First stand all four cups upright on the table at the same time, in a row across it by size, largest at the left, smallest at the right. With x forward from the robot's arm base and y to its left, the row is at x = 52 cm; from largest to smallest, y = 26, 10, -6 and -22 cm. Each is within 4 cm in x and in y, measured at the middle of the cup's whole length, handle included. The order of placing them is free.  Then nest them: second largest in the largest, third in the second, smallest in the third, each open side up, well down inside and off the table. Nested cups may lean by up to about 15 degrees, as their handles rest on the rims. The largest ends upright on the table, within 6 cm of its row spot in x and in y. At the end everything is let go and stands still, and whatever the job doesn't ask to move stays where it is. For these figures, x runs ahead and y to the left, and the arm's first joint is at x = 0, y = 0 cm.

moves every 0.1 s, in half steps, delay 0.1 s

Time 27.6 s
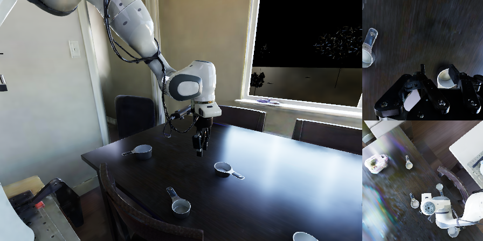C519 R520590409501600502547498588050e436453366

R561496484497528503500
R566498481497528503500
R570498482495530503500
R581498479495534503500
R563496484497528503500
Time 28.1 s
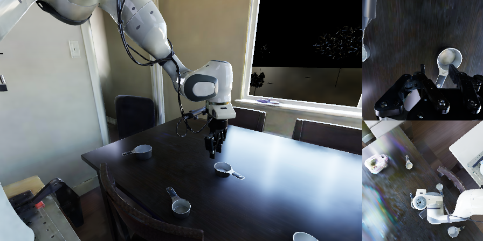C519 R534590404501600501562498578050e443458366

R568498483497528503500
R570498482497530503500
R575498481497532503500
R561498486495526503500
R548510489495522503500
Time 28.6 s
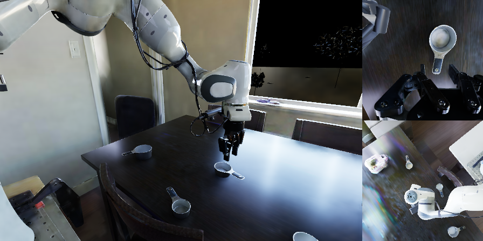C519 R547590400501600502575498567050e450464365

R536518496495518503500
R527522498497514503500
R523522499497512503500
R516514502497510503500
R509512504497508503500
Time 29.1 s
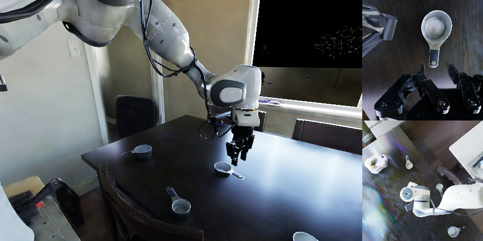C519 R554594397501600501580499560050e454470366

R502510507497506503500
R498510508
R498512508
R498512508
R500508508
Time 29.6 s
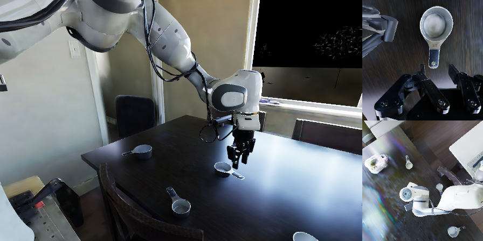C519 R554598397501600500580500559050e455473366

R501502506
R501498506
R501494506
R500494508
R500494508
R500494508
R501494506
R501494506
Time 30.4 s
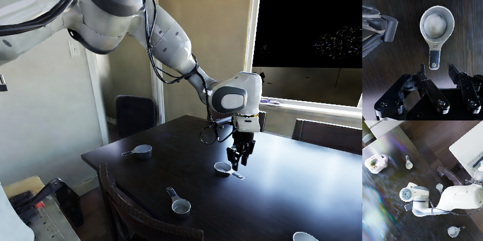C519 R554599397500600500581500559050e456474366

R499494504
R498496501
hold
hold
hold
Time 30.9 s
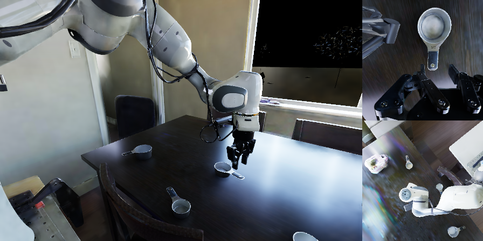C519 R554599398500600500582500558050e456474366

hold
hold
hold
hold
R503522495
R504546491500496500500
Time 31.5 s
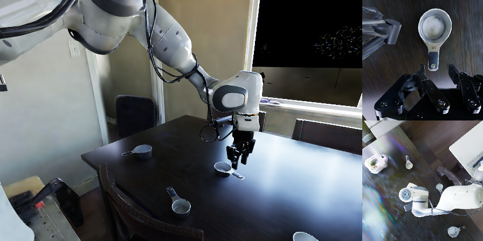C519 R554599398499600500582500558050e456475366

R504568491
R508578494
R511562498501496496500
R512548503501496494500
R513536507501496494500
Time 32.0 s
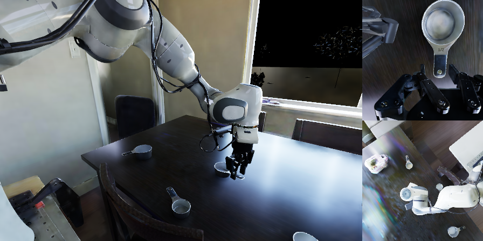C519 R553610396497600499582503557050e459480366

R512522509503496495500
R511512507503496495500
R511504507503498495460
R509498504503498495460
R509494504503498495460
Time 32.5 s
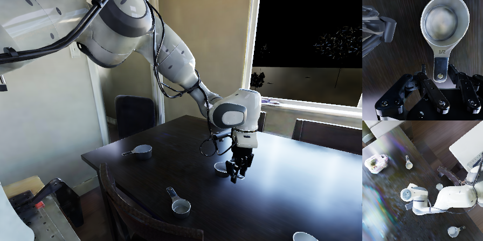C519 R554613396498600498581503558043e460483367

R507492504503498497461
R505490503503498497470
R505488503503498497474
R504478501503498497474
R504470501503498497474
R504462501
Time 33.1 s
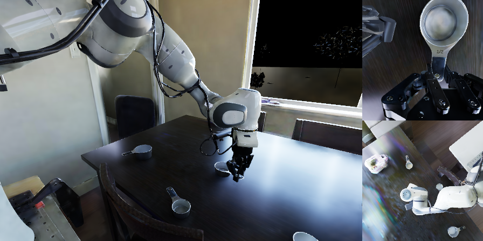C519 R554612397499600499581502558026e460483366

R502456499
R499460498
R495470495
R490478491
R488482489
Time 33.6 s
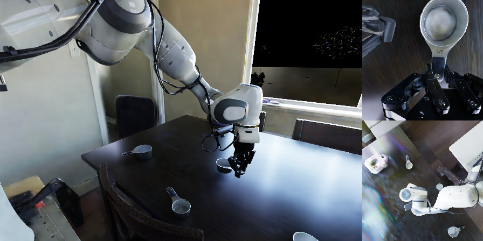C519 R556609398500600500581500558026e460481366

R488484489
R488484489
R488484489
R488484489
R488484489
R488484491
R491486494
R493490496
R495494497
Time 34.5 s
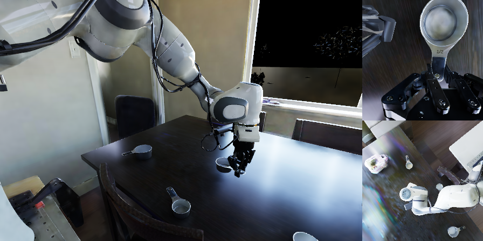C519 R555607397500600500582500558026e459479366

R497498497
hold
hold
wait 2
R478486505499496498490
R456474510500494498490
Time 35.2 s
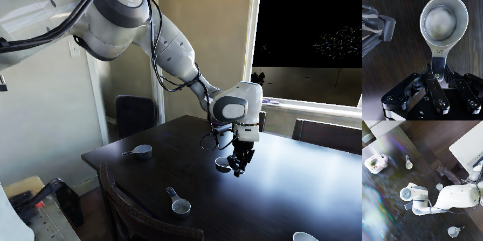C519 R554607397499600500581501559026e458478366

R432472518500492498490
R415476521500492498490
R405480520500492498490
R427488511500494498490
R426492509500494498490
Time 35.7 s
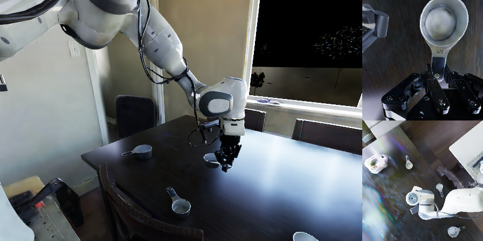C519 R542604401499600499578501563026e451471368

R426494509502492499490
R419494513502492499490
R433494515502494499490
R430492518502494499490
R425492519503494497490
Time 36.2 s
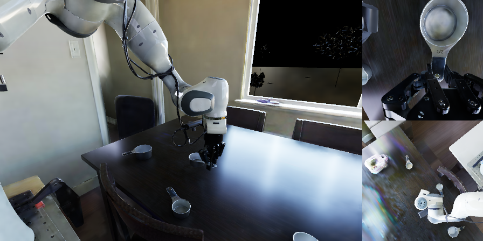C519 R527603404499600498575502567026e443464370

R419492521503494497490
R434492517503494497490
R432492518502496499490
R430492518502496499490
R423492520503496497490
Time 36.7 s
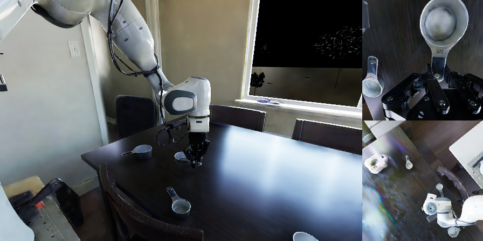C519 R512603407499600498570502571026e436459370

R440492518
R436492519503498497490
R431494520503498497490
R426496523503498497490
R442496519
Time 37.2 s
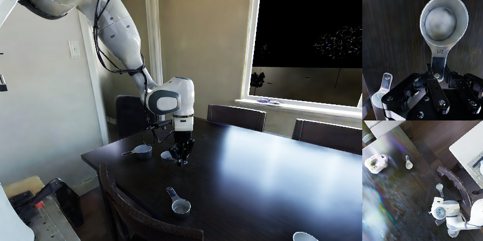C519 R497604410499600498566502575026e429455369

R450498519503500497490
R461502515
R468504515
R474504514505504497490
R478502515505504497490
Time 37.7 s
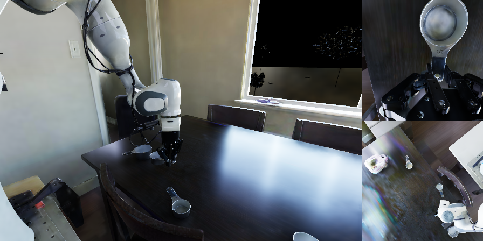C519 R486605412499600498563502578026e425453369

R488500514505504497490
R497502514505506497490
R501506513503508497490
R503510511503508497490
R505514514503508497490
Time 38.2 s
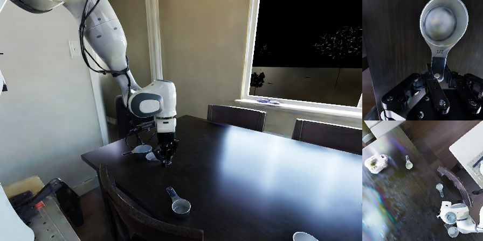C519 R482606413499600498561502579026e424453369

R505520514503508497490
R507520512503508497490
R512518511503508497490
R516516512503508497490
R518514512505508497490
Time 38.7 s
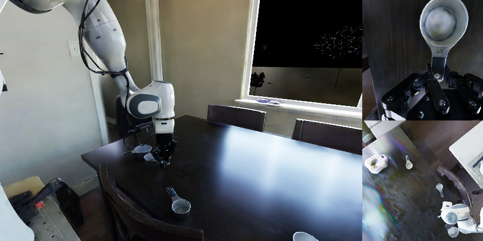C519 R480607413499600498561503579026e423453370

R518514512505508497490
R518514512505508497490
R518512511503508497490
R518512511503508497490
R516512510503508497490
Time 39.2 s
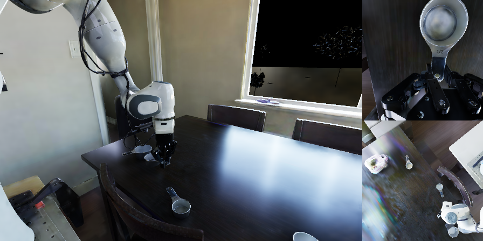C519 R480607413499600498561502579026e424453370

R514510512502508499490
R511510513502508499490
R511510513504508499490
R511510513504508499490
R511510513502506499490
R512508511502506499490
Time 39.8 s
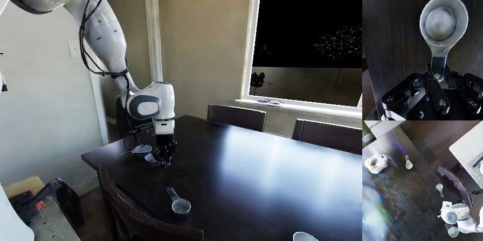C519 R481608413499600499562502579026e424453370

R512508511502506499490
R512508511502506499490
R512508511502506499490
R512508511502506499490
R512508511502506499490
R510508511
R506506508
R502504507
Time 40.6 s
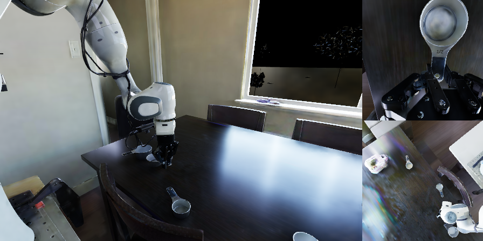C519 R482608414500600499564500577026e425454370

R501502504
hold
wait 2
R500512502
R500524502
R500534500
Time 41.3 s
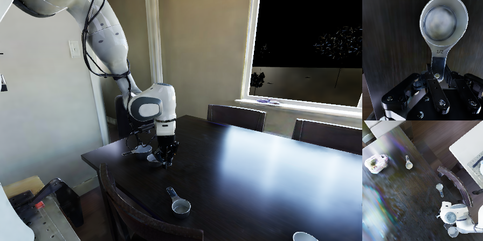C519 R482609415500600500564500577026e425455371

R500538500
R502528500
R504516501
R500510502500496500519
R500508500500496500519
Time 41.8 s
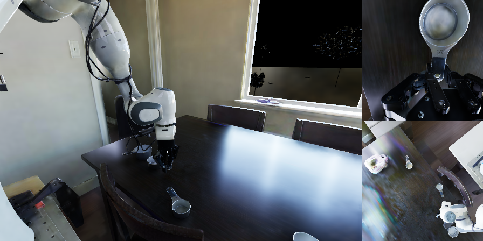C519 R482613415500600500565500576026e426458373

R500508500500496500519
R500508500500496500513
R500504500500496500505
R502502499
R502502499
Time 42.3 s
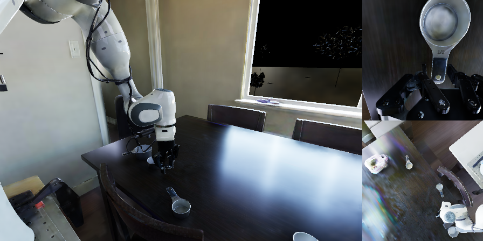C519 R482614415500600500565500576045e427459373

hold
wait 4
R500478500
R500456500
R500418492500500500505
R500382482500502500505
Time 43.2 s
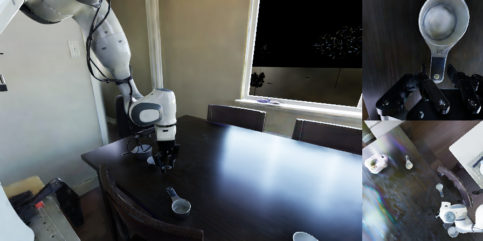C519 R483613415501600500565499576046e426458372

R495380452497510503500
R488392421497518505500
R485416408497520505500
R485444393495524505500
R486462388495526505500
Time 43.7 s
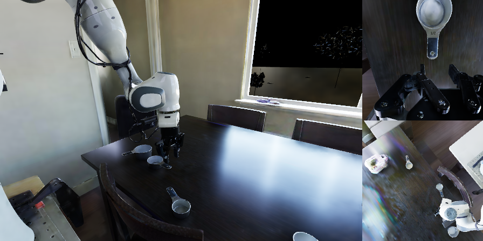C519 R488598409502600502570497572051e424447365

R487474392495528505500
R491480393497528503500
R495482400500528502500
R495484408501528502500
R491482436501522502500
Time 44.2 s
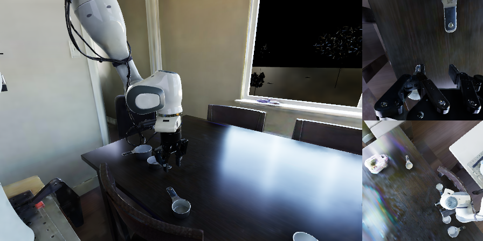C519 R490597391501600499580500561051e426442359

R490486448501518502500
R488492458503516503500
R489496460503516503500
R488498464503512503500
R488496472503508503500
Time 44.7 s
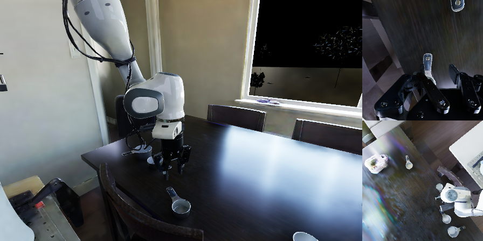C519 R491598382501600499586500552051e428441357

R488498483
R486502490
R487506493
R487510493
R490510491
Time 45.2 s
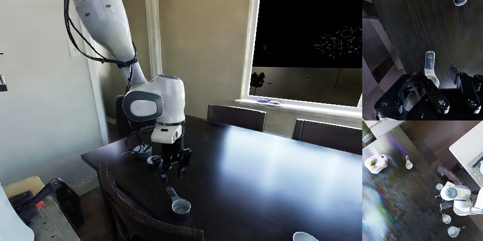C519 R491599380500600500587500550051e430441357

R492508492
R494504492
R495502495
R495500495
R495498495
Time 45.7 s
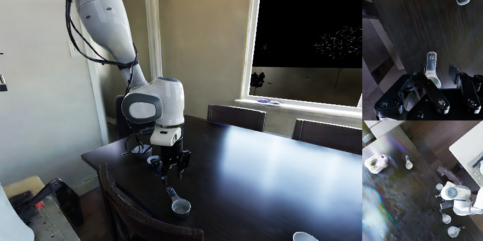C519 R490601379500600500587500550051e431442357

R495498495
R495498495
R495498495
R495498495
R495498495
R495498495
R497498495
R497498497
hold
R498496501
R500496502
R500496502
R500496502
R500496502
R500496502
R500496502
R500520500
R500542498
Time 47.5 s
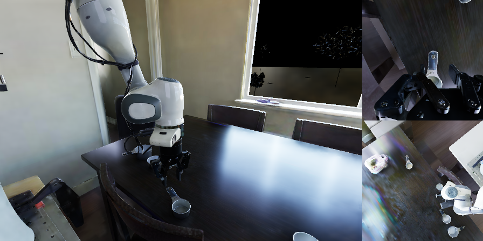C519 R489601379500600500587500549051e431443357

R503566497
R506578493
R509570498
R512562501
R511552505
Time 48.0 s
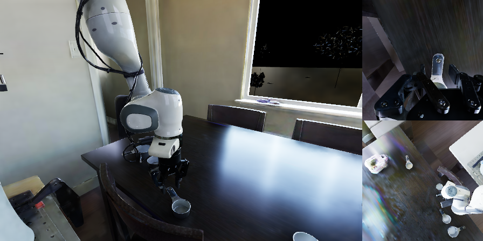C519 R488609377499600501587500549051e436447359

R511538507
R509526506
R509516506499500498460
R507510506499500498460
R505506505498500500460
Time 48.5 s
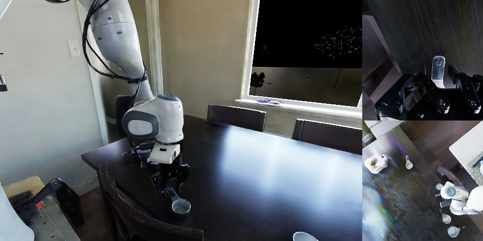C519 R489613377500600500587500550044e439450362

R505504505498500500460
R503502505498500500470
R503498503498500500477
R503488503498500500477
R503478503498500500477
R501470502
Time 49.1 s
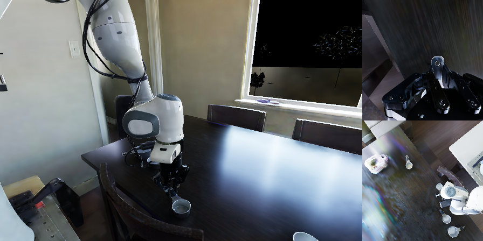C519 R490613378500600500587500550023e439450362

R497466503
R492472500
R488480497
R487486495
R489490495
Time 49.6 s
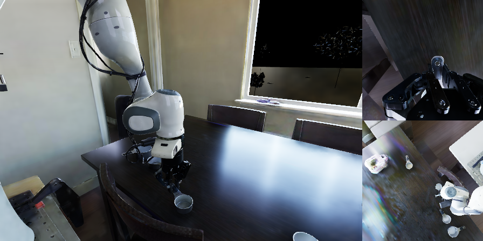C519 R491609378502600501587498550023e437448361

R490492498
R492494498
R494494499
R494494499
R494494501
R494496501
R494496501
R494496501
R494496501
R494496501
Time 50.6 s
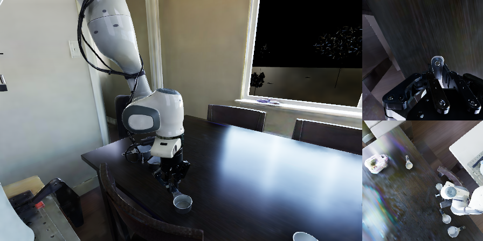C519 R490609378501600500587499550023e436448361

R496496499
R498496500
hold
hold
hold
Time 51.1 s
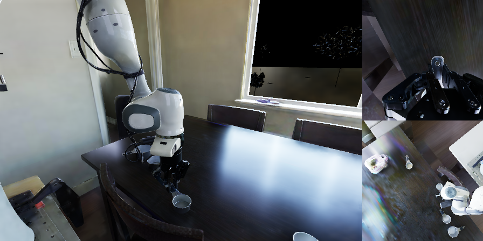C519 R490608378500600500587500550023e435447360

hold
R516486500500506500490
R534472502500510500490
R561470504500518500490
R582474510502522500490
R592482512502524500490
R600494512502524500490
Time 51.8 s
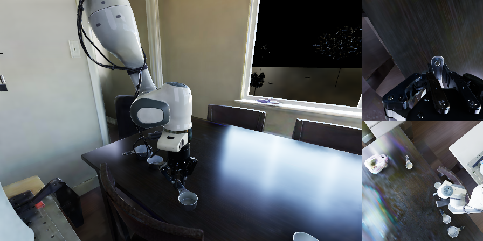C519 R497604377500600499591501541023e435446359

R604504513500524498490
R609516510498526500490
R613526509496526499490
R615532509496526499490
R609536510496522499490
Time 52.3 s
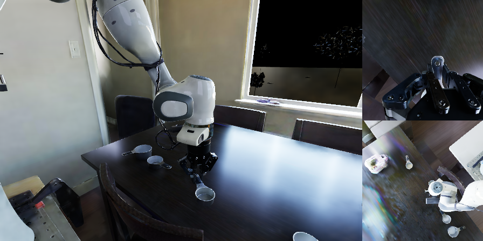C519 R514600378499600501597500525023e439449360

R582536510496516499490
R571538511496512499490
R561540511498512500490
R559540512498510500490
R553538509498508500490
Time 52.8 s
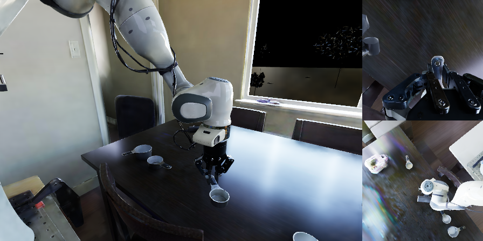C519 R526602379500600500599500514023e445455362

R548536507498508500490
R537538507
R531540508
R525544508
R522544510
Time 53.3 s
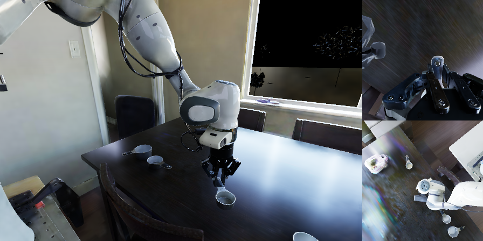C519 R531604379500600500600500510023e448459364

R520546511
R516540512
R513536513
R511530513
R511528515
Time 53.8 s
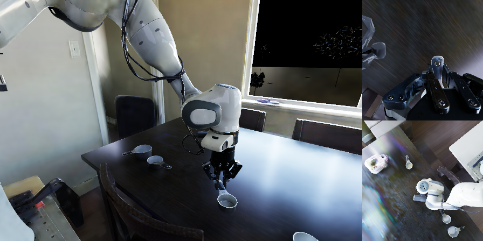C519 R533607378500600498599500510023e449462365

R511528513
R511528513
R511528513
R509528513
R509528514
R510524511
R508520510
R508518510
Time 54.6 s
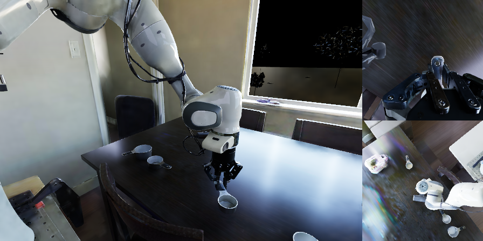C519 R533608379500600498599500510023e450463365

R506518510
R506518510
R504518509
R506518508
R506518508
R506518508
R506518510
R504516509
R504516507
R504512507
R504512507
